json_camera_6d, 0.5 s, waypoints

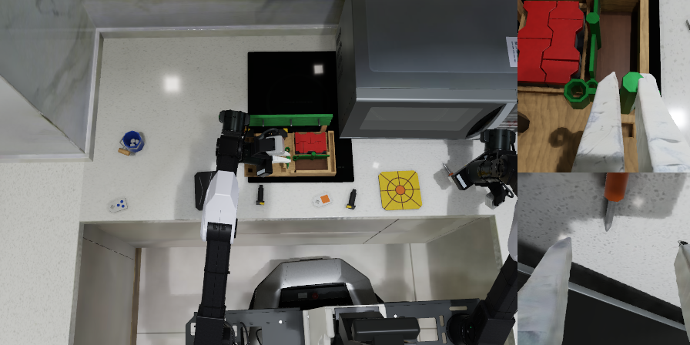R 554 2 1322, -12 4 99, -83 55 -12, 58. L 72 -38 1291, 85 11 52, 3 97 -25, 10. Camera 1336, 0 -28 -96
{"right": {"position": [0.554, 0.002, 1.322], "rotation": [0.546, 0.837, 0.032, -0.829, 0.545, -0.122], "gripper": 0.058}, "left": {"position": [0.072, -0.038, 1.291], "rotation": [0.526, -0.227, -0.820, 0.029, 0.968, -0.249], "gripper": 0.010}}

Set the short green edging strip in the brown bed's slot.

{"right": {"position": [0.567, 0.006, 1.339], "rotation": [0.513, 0.858, 0.020, -0.849, 0.510, -0.136], "gripper": 0.059}, "left": {"position": [0.095, -0.030, 1.316], "rotation": [0.503, -0.246, -0.829, 0.019, 0.962, -0.274], "gripper": 0.000}}
